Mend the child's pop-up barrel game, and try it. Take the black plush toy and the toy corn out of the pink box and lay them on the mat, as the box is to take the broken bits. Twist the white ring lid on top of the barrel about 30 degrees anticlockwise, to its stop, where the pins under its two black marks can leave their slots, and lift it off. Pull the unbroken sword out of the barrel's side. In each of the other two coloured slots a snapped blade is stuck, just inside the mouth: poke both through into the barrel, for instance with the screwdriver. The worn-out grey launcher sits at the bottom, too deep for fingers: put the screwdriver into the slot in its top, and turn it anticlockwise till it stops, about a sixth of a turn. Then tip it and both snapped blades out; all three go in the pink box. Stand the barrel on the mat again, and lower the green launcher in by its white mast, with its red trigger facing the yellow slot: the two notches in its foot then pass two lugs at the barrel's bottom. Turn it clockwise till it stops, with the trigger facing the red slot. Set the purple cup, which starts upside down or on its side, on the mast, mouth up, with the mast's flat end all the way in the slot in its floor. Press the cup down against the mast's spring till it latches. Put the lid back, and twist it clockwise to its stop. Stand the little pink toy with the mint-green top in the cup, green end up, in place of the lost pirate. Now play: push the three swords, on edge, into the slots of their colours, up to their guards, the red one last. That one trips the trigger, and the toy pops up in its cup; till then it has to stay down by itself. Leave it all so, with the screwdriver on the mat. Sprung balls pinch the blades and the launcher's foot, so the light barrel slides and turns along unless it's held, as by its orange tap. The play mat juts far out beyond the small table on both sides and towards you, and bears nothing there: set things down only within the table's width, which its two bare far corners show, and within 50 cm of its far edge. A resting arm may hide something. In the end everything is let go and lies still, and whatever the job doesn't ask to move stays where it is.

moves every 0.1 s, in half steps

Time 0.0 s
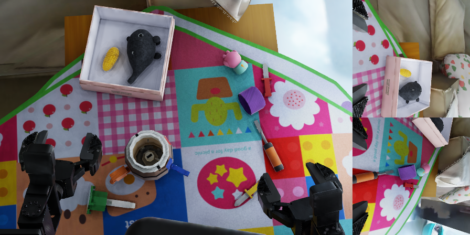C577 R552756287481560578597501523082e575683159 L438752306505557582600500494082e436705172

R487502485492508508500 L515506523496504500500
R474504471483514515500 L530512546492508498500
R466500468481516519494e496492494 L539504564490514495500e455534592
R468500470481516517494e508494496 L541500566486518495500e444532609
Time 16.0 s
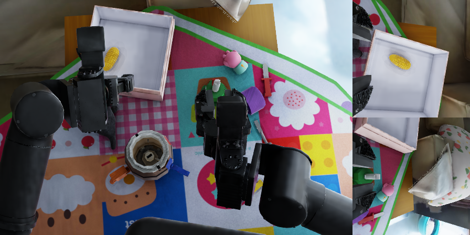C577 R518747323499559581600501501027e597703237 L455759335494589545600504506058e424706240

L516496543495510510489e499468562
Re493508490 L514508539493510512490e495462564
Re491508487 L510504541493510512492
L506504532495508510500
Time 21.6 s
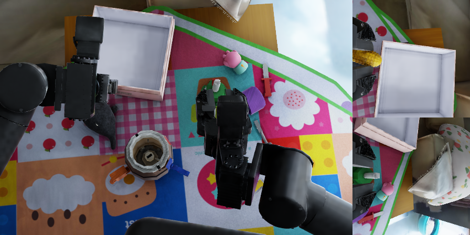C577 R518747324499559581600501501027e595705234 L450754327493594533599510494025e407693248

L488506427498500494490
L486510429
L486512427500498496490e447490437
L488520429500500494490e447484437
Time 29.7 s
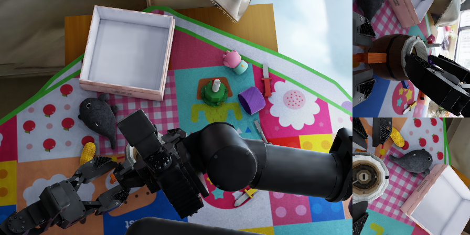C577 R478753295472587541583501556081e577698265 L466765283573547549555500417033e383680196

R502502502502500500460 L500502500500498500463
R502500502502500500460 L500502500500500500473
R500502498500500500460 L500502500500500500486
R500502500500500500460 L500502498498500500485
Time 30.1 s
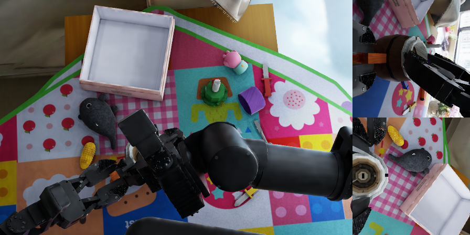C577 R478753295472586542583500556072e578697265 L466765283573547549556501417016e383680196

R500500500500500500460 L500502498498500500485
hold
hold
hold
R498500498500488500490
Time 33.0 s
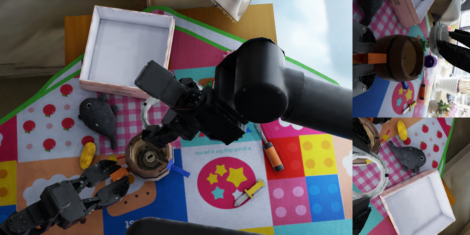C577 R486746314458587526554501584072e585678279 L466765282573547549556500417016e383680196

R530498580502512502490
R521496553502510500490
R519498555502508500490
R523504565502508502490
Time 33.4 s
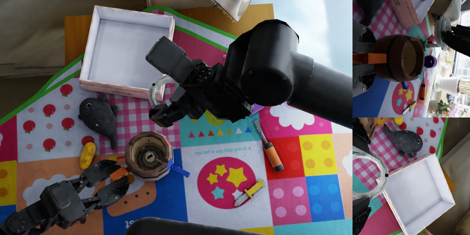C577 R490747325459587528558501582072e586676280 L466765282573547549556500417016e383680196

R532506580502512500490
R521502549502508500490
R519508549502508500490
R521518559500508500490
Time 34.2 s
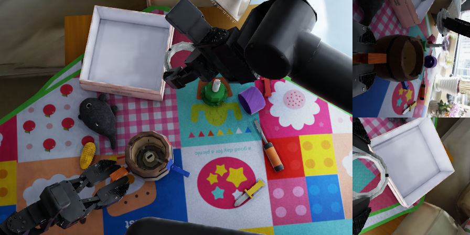C577 R498753345462587532565501576072e584675282 L466765282573547549556500417016e383680196

R529544560500512500490
R518528537500508500490
R512534529502508500490
R510550531502508500490
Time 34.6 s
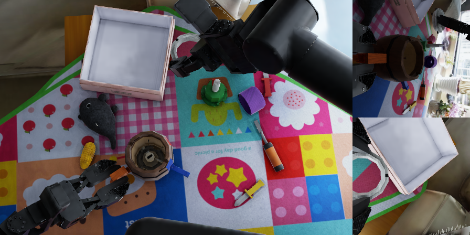C577 R501759352463587534569500573072e581676282 L466765282573547549556500417016e383680196

R515562527500508500490
R511544517500506500490
R507534512500506500490
R503532510
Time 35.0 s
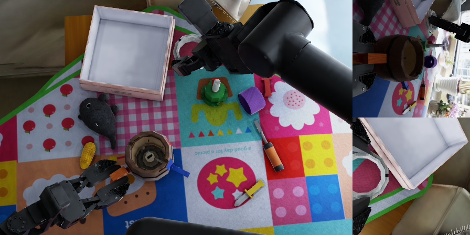C577 R503769355465587535571501570072e577679282 L466765282573547549556500417016e383680196

R506534506
R506530506
R504522506e488516491
R502516504502504500490e490516491
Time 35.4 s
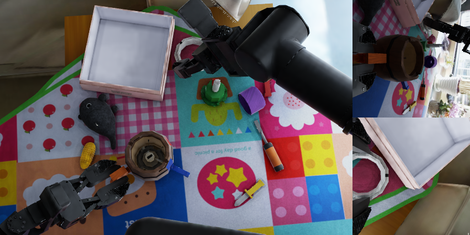C577 R504774356465587535571500570072e575681281 L466765282573547549556500417016e383680196

R500514502
R502514506
R502514506
R502514502
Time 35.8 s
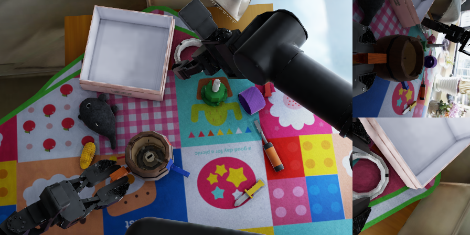C577 R503777356465587536572500569072e574682280 L466765282573547549556500417016e383680196

R502510502500500500514
R502506504500500500512
R502500506502502500510
R502498506502502500506
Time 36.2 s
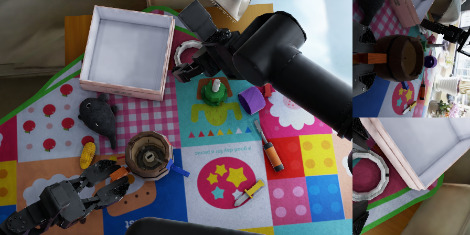C577 R503778356466587535572500569082e573683280 L466765282573547549556500417016e383680196

R500498506
R502498506
R502498504
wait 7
R509476488
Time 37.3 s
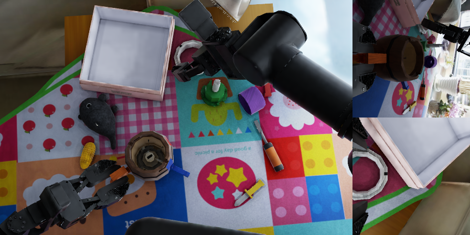C577 R504777356466587536573500569083e575683280 L466765282573547549556500417016e383680196

R519450479
R516428463504496504500
R507418446506492506500
R498418424507490510491
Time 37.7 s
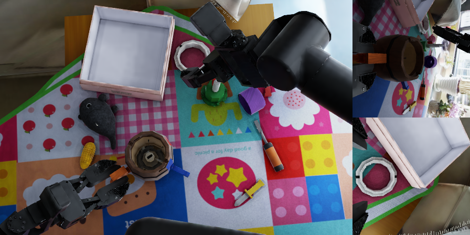C577 R508763348463585538571500570082e589680276 L466765282573547549556500417016e383680196

R489420413509486515491
R487430401511484517485
R487436397513484519488e578502430
R487456403509486517485e562504433
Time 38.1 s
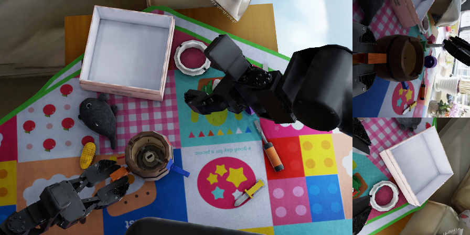C577 R507750330450577540564502577067e606679264 L466765282573547549556500417016e383680196

R488472415507488514490
R490478423507490512494
R495488446504492508500
R495500444504492508491
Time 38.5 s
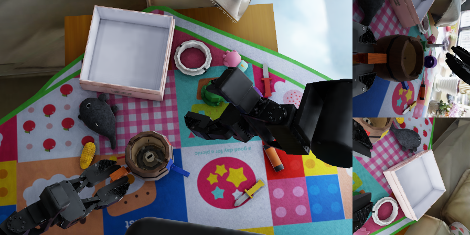C577 R506745318442570541559502580059e614677255 L466765282573547549556500417016e383680196

R496506434507492510491
R495514412505488510493
R493510436502492508500
R495518442502492508491
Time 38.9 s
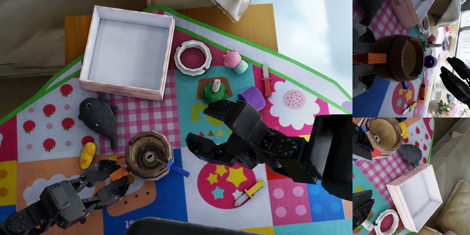C577 R505746306435563542555501584051e619675247 L466765282573547549556500417016e383680196

R495524436505490510492
R498538418503490510494
R497526440502494506500e508508464
R499532448500494506492e504512468
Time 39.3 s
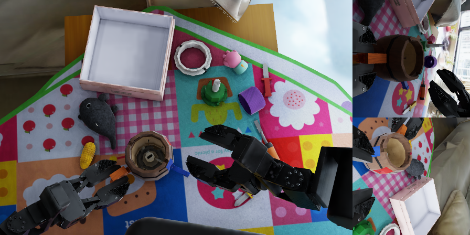C577 R504751294428557540549501587044e622676240 L466765282573547549556500417016e383680196

R498530456504494506493
R502536454502496506494
R500532458500496504500
R502528466500496502500
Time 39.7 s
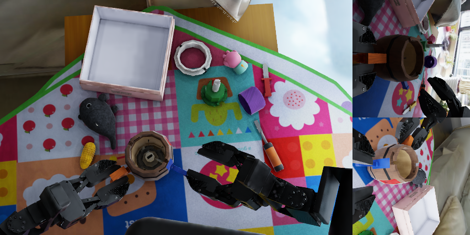C577 R504755287425553540547500588038e622677236 L466765282573547549556500417016e383680196

R499516478
R499516482500498502500
R499514484
R501518480500498502500
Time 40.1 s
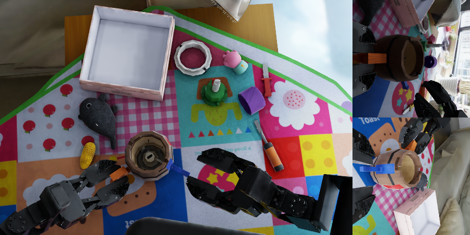C577 R504758284424551539546500589037e622678235 L466765282573547549556500417016e383680196

R499514482
R499516482498498502500
R499514484
R501512486500498500500
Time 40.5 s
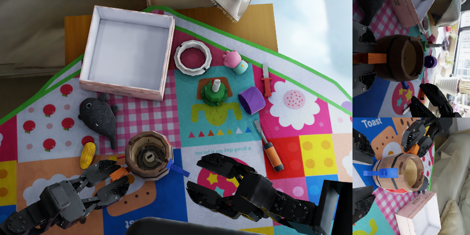C577 R504760282423550539545500589037e622679234 L466765282573547549556500417016e383680196

R501508490
R500506494
R498504496
R498504496
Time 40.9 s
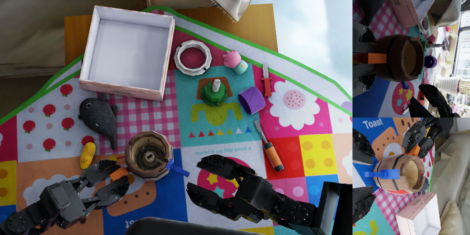C577 R504760281422550539545500590037e622679234 L466765282573547549556500417016e383680196

R500504496
R500504498
hold
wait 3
R488508505
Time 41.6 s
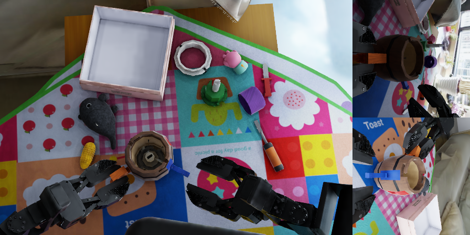C577 R503761281423550538544500590037e621680234 L466765282573547549556500417016e383680196

R475516511
R481512511
R485510511
R485510511
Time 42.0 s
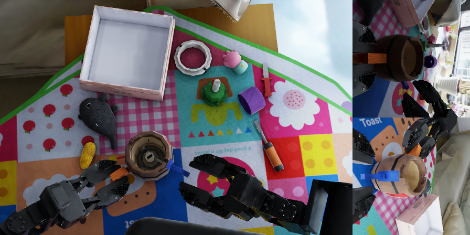C577 R500763282423551538544500590037e619684234 L466765282573547549556500417016e383680196

R483508509
R489508509
R494504506
R494504506
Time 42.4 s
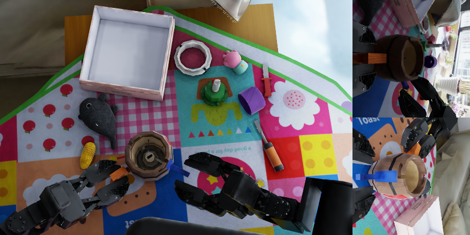C577 R497765283422550538544500590037e616686235 L466765282573547549556500417016e383680196

R492506508
R490506507
R492504508
R496502506
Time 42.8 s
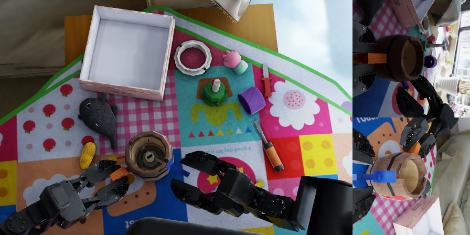C577 R495766284422550538544500590037e615688236 L466765282573547549556500417016e383680196

hold
R500500502500500500463
R498500502500500500463
R498500502500500500473
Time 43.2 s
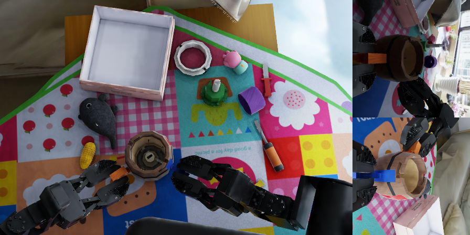C577 R495766285423550538544500590010e615688236 L466765282573547549556500417016e383680196

R500500502500500500492
R498498500500500502492
R498500500500500502492
hold
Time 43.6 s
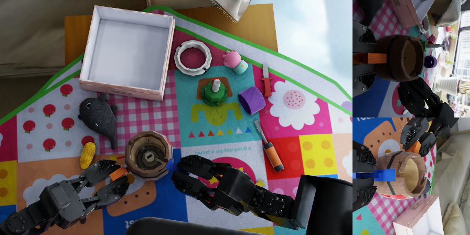C577 R495766285422550538544500590009e615688236 L466765282573547549556500417016e383680196

hold
hold
R519498489
R537498480
R549500475
